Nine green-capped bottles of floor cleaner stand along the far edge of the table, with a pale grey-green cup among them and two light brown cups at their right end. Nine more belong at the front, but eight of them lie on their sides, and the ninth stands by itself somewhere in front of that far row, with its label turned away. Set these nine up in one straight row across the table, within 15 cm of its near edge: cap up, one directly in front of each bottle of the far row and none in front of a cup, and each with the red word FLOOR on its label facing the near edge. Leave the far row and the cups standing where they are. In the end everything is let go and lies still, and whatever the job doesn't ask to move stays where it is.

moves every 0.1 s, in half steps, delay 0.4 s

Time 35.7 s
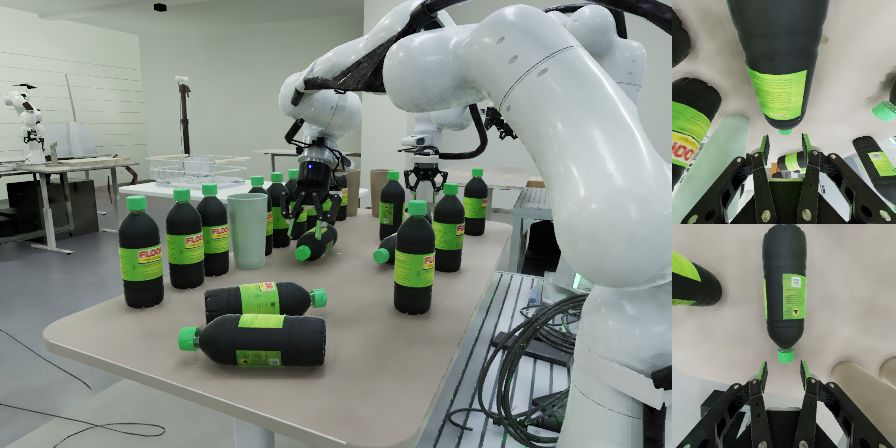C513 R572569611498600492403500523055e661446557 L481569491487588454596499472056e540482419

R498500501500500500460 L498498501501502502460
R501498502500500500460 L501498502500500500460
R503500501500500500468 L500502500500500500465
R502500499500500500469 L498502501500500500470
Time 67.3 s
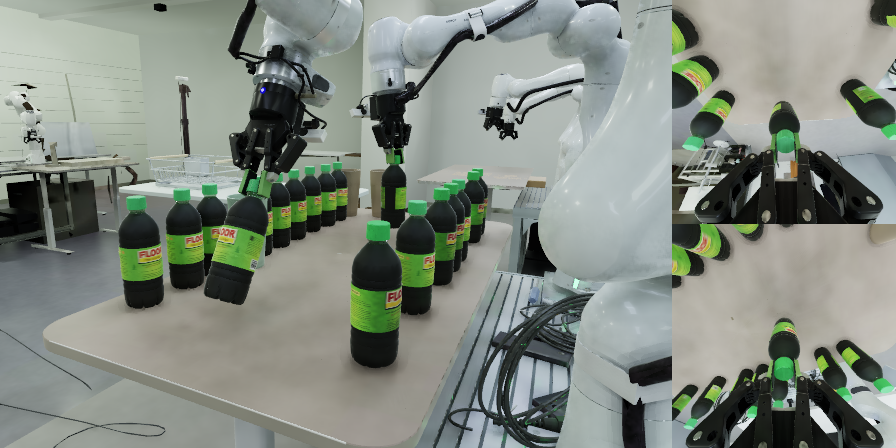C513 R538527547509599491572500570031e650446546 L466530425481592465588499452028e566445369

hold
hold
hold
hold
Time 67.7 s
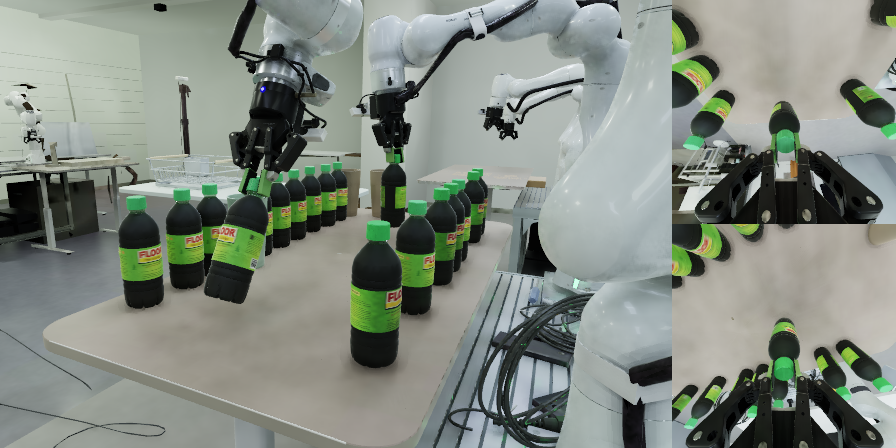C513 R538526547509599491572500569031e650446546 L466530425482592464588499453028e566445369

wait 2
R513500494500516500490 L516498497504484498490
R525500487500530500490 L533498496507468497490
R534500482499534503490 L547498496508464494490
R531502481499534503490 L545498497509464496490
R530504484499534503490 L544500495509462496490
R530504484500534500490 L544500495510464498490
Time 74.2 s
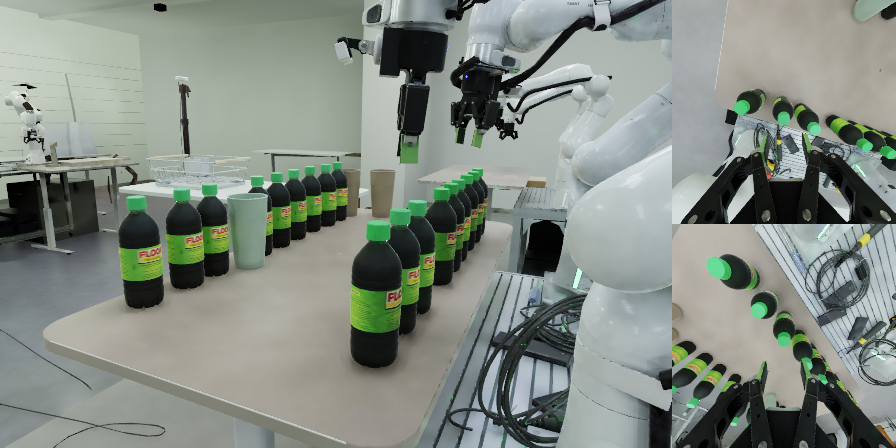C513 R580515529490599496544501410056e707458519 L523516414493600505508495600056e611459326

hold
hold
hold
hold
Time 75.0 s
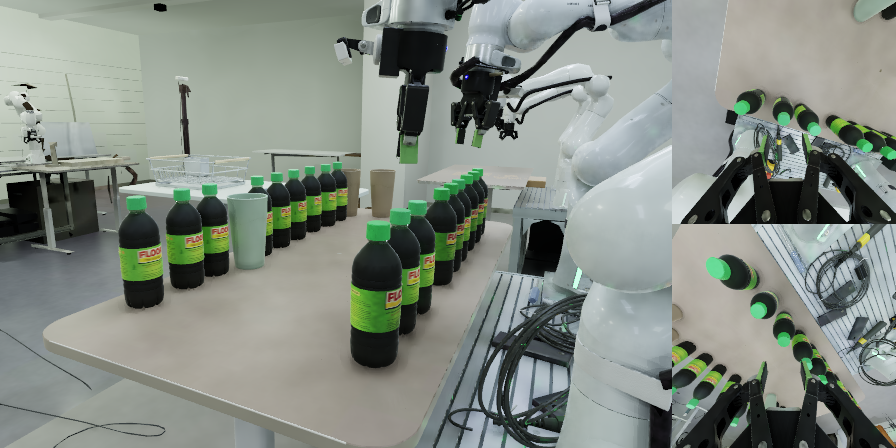C513 R580515529490599496544501410056e707458519 L523516414493600505508495600056e611459326

hold
hold
hold
hold
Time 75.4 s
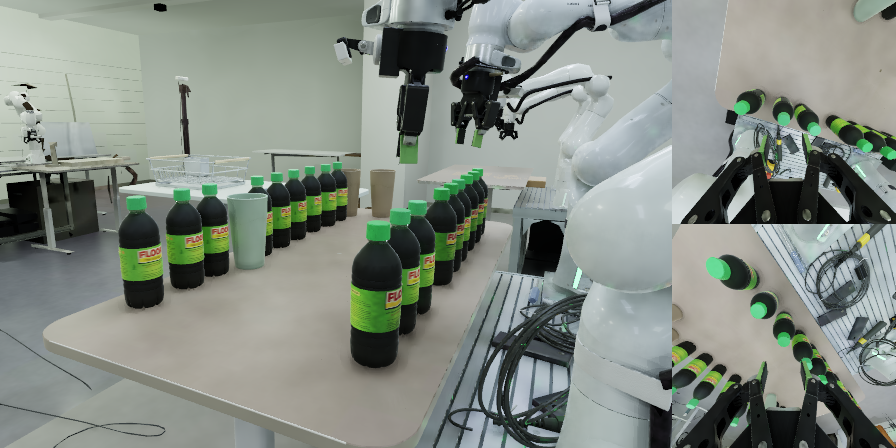C513 R580515529490599496544501410056e707458519 L523516414493600505508495600056e611459326

done
